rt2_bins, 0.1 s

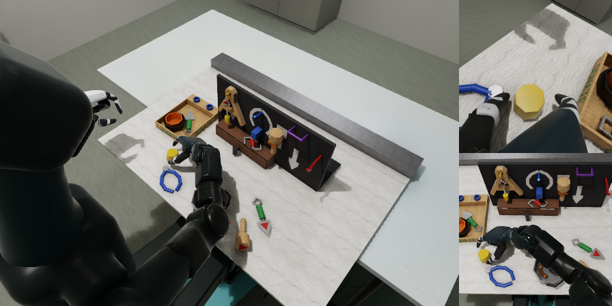R 434 227 45, -35 64 -69, 80 59 15, 64, tips -4 49 202, 2 125 200, -12 80 139, -35 88 135, -57 99 133. L 337 350 215, 32 -65 -69, 94 31 14, 26, tips -16 84 185, -7 163 173, 5 111 123, 28 117 119, 51 127 115. Camera 28 -422 942, 47 43 -77, 67 -74 0

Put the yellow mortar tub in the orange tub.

0 127 128 127 127 128 129 97 128 128 128 128 128 128 128 128 128 128 128 128 128 128 128 128 128 128 128 128 128 170 128 128 128 128 128 128 128 128 128 128 128 128 128 128 128
